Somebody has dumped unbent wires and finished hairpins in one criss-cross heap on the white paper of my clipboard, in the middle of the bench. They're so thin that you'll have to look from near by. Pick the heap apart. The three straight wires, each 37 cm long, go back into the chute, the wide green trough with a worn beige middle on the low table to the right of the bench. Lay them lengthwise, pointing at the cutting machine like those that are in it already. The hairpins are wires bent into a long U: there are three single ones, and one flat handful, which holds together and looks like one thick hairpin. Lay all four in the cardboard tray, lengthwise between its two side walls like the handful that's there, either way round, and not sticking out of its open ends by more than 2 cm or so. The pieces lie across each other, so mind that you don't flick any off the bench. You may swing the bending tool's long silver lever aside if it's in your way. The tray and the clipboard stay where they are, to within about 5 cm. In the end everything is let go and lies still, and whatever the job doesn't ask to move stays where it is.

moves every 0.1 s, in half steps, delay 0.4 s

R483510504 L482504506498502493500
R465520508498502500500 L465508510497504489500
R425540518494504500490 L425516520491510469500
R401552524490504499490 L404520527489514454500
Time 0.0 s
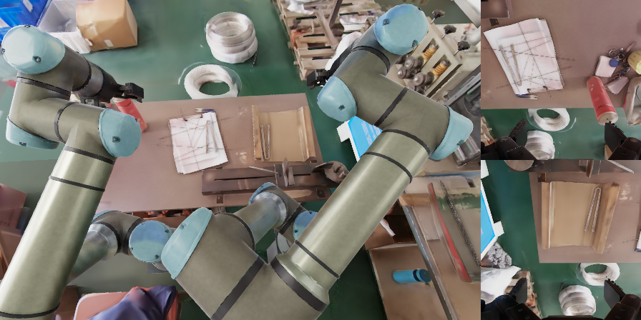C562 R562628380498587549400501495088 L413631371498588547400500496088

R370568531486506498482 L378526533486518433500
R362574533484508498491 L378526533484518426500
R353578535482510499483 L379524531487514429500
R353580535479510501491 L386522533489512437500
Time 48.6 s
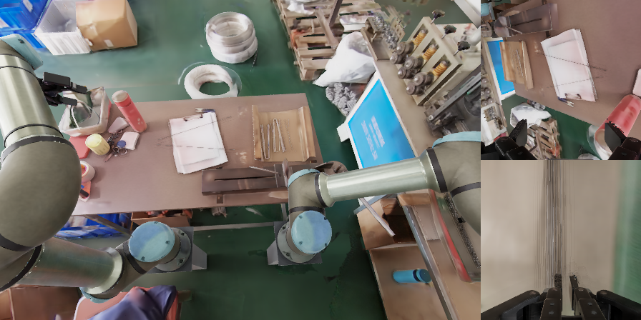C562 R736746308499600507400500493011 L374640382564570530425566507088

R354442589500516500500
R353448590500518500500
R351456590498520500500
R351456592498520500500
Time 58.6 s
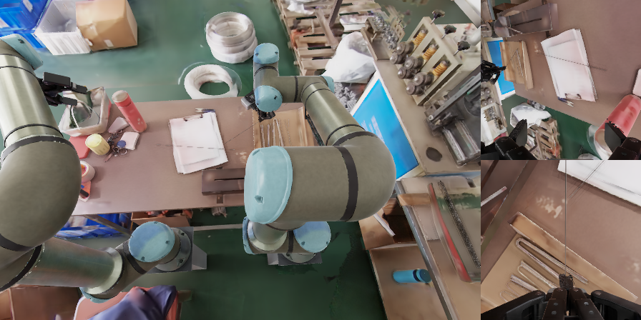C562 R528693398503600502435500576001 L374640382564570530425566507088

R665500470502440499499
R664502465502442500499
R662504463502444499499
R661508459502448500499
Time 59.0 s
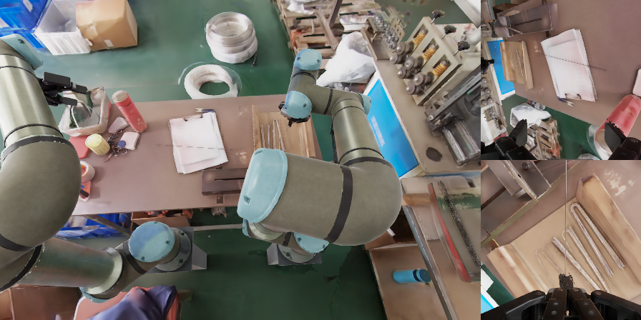C562 R558693392503600505413500550001 L374640382564570530425566507088

R660510456502450500499
R659514450502458500499
R659514450502464500499
R658516446500478500499
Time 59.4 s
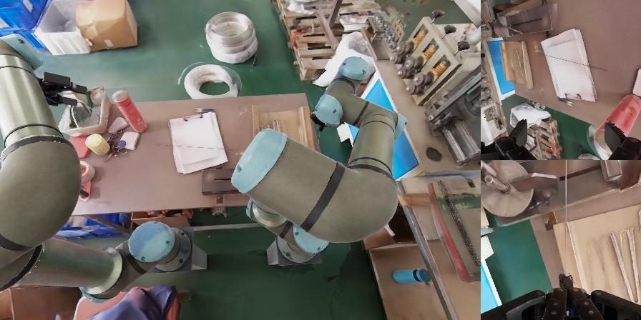C562 R587693386501600507401500516001 L374640382564570530425566507088

R657518443500488500499
R654522438
R653524436
R652526431
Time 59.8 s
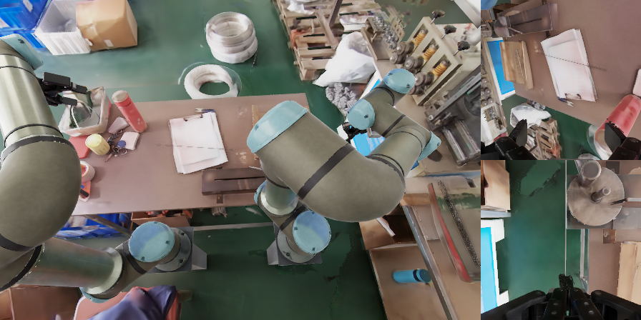C562 R612696378499600508400500494001 L374640382564570530425566507088

R649528427
R647532424
R644534421
R644536419
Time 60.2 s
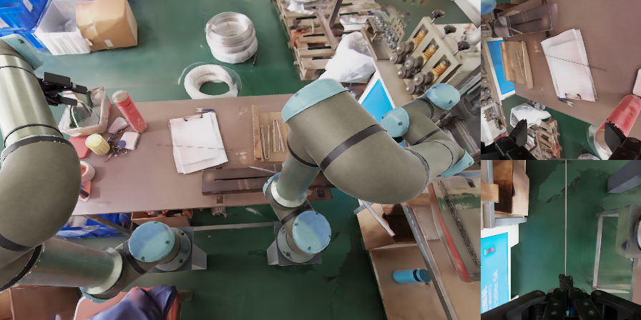C562 R640699366499600508400500491001 L374640382564570530425566507088

R643536417
R644536419
R643536419
R643538419
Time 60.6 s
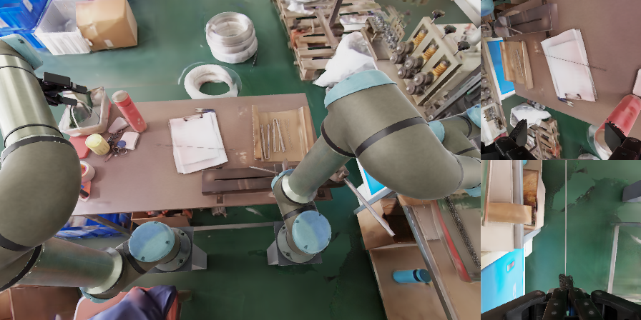C562 R669706351499600508400500491001 L374640382564570530425566507088

R641538418
R643538419
R643538419
R643538419
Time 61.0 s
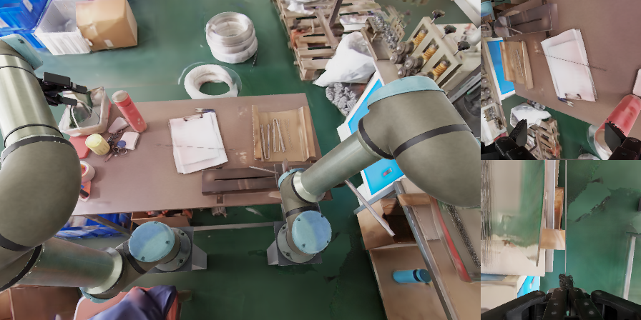C562 R695712336500600508400500491001 L374640382564570530425566507088

R641538418
R628536425
R614534432
R580526454
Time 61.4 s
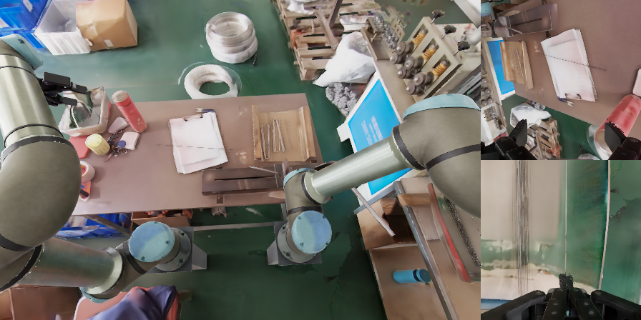C562 R718717323500600508400500491001 L374640382564570530425566507088

R555518469
R524510488
R512506495
R500504500
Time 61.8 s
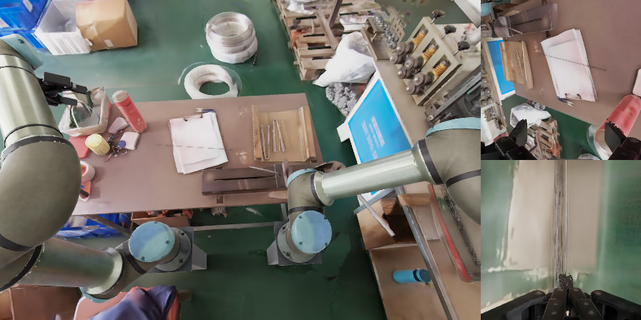C562 R743723308500600508400500491001 L374640382564570530425566507088

R500504500
R500504500
hold
hold
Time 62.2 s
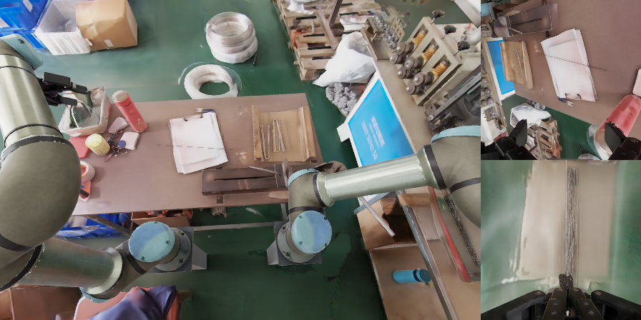C562 R746724307499600508400500491001 L374640382564570530425566507088

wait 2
R500516500
R500534500
R500570500
R498592501
R498612501
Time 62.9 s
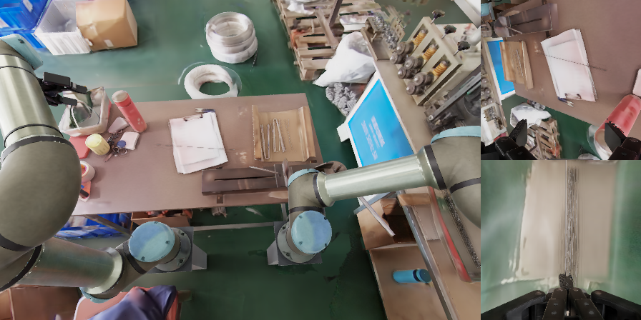C562 R746725307499600508400500491001 L374640382564570530425566507088

R498616501
R498602500
R498582500
R500552500
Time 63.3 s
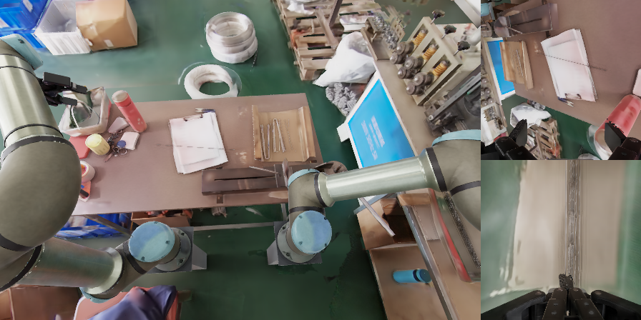C562 R746737307499600508400500491001 L374640382564570530425566507088

R498536501
R498516501500500500514
R500506500500500500510
R500502500500500500510
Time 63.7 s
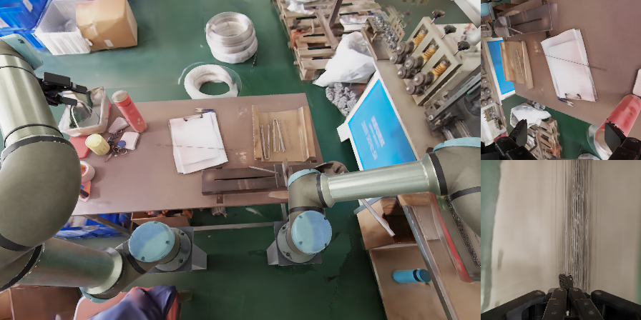C562 R746755307499600508400500491001 L374640382564570530425566507088

hold
hold
hold
R495480503
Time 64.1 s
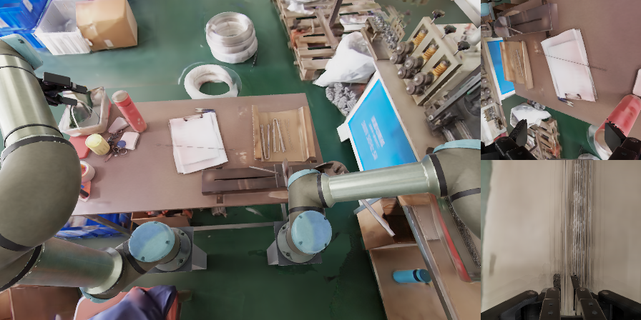C562 R746757307499600508400500491011 L374640382564570530425566507088

R493460504
R483418510500496500500
R478390515498492500500
R446366532498488500500
R423360544498486500500
R384386565498484500500
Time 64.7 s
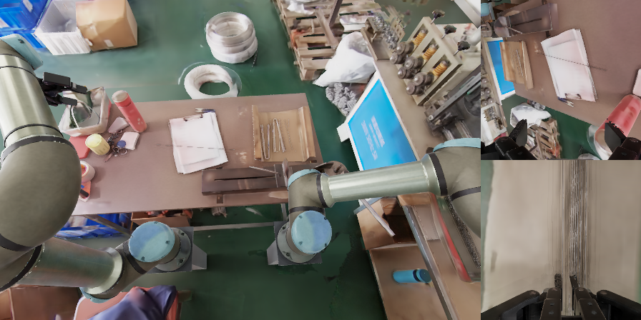C562 R744753307499600508400500491011 L374640382564570530425566507088

R369412576498482500500
R353442584498482500500
R352446586499480498500
R348454585499480498500
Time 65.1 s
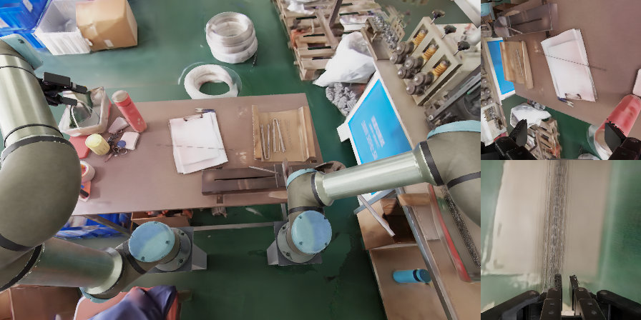C562 R732728314498600507402500483011 L374640382564570530425566507088

R348454587499478498500
R348454585498478500500
R348454587498478500500
R346454585498476500500
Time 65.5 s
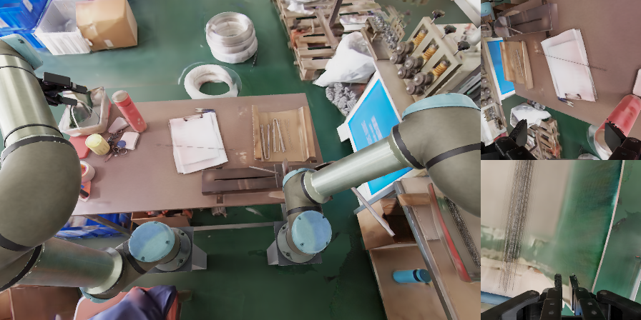C562 R705719330498600506404500471011 L374640382564570530425566507088

R346456587499476498500
R346456585499474498500
R346458585499476498500
R343460580496474499500
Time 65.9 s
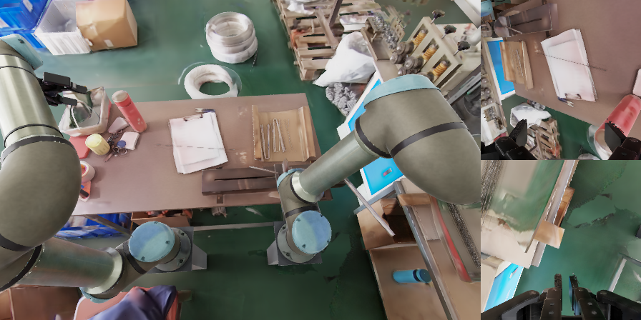C562 R677711345497600504409499458011 L374640382564570530425566507088

R340462577496474499500
R336466570498474500500
R335468565499474498500
R330474558499474498500
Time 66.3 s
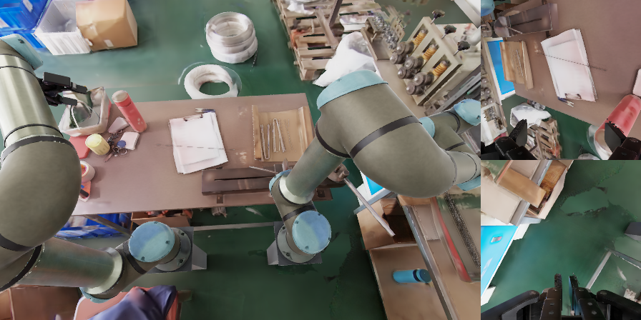C562 R649704360498600503417500444011 L374640382564570530425566507088

R329478555499474498500
R325484546499474498500
R324486542499474498500
R322492533499474498500
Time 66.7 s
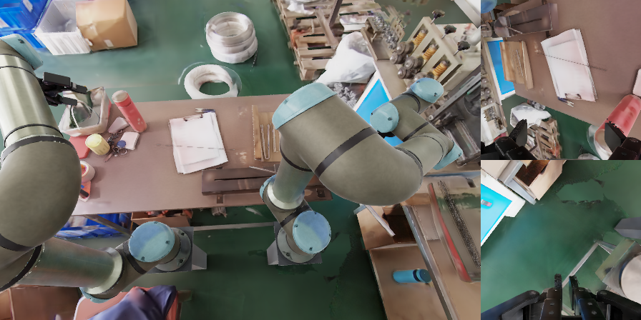C562 R623699371498600501426500433011 L374640382564570530425566507088

R323494529499476498500
R321500520499476498500
R320502516499474498500
R320506510499474498500
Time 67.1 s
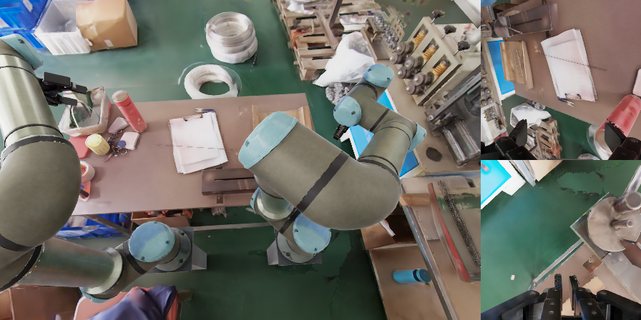C562 R588696381500600500440500420011 L374640382564570530425566507088

R320508508499476498500
R320510508499478498500
R320508510500478498500
R320508510500478498500
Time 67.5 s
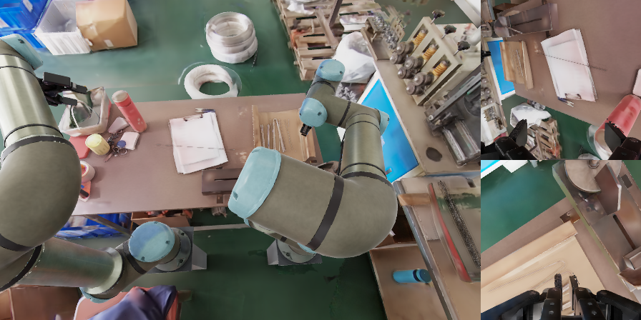C562 R560696384501600499452500413011 L374640382564570530425566507088

R320508508500478498500
R320508508499480498500
R320508510500482498500
R320508510500482500500
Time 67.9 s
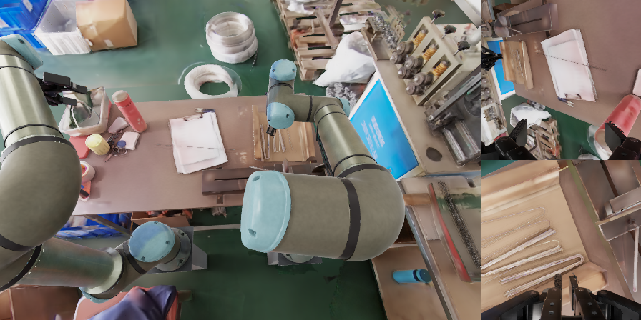C562 R527698385502600499465500406011 L374640382564570530425566507088

R320510508500482500500
R320510508500484498500
R321514506499486498500
R343540507500490498500
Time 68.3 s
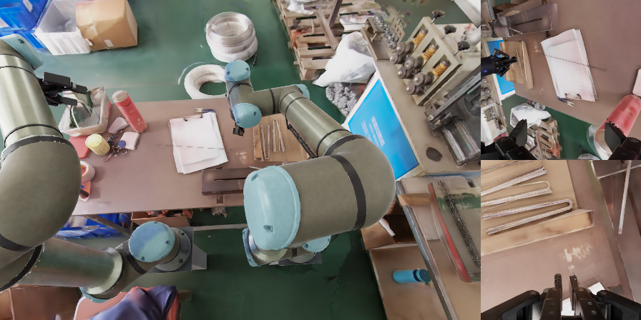C562 R491700387504600499478500402011 L374640382564570530425566507088

R362566506500492500500
R410594504
R444602502
R480586499
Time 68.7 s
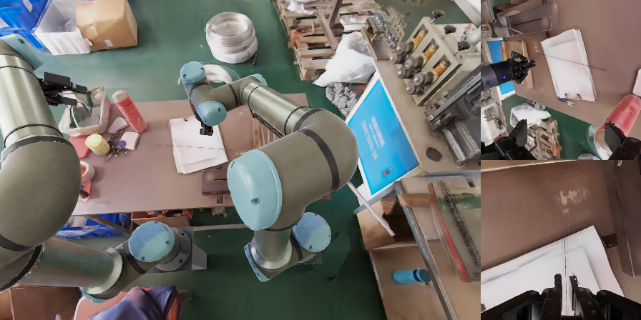C562 R463702388504600499486500401011 L374640382564570530425566507088

R490562498
R498528500
R500512500
hold
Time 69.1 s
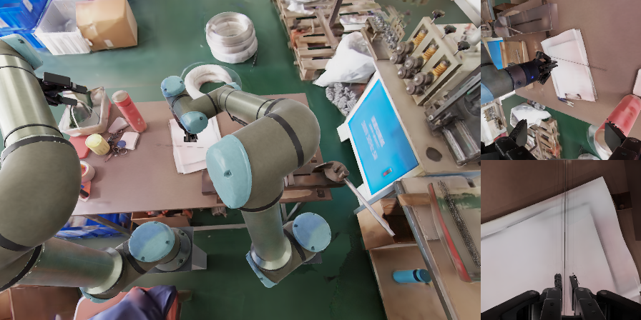C562 R447717389504600500489500401011 L374640382564570530425566507088

hold
hold
R500516498
R502530499
